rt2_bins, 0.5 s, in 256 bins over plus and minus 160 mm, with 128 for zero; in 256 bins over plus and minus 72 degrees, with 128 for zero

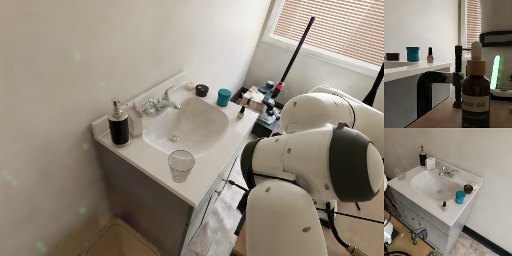R -9 322 30, 35 -93 -10, -94 -35 0, 74. Camera 177 622 642, 31 -68 -66, -85 -51 13

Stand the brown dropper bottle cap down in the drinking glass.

0 139 98 123 128 128 128 38
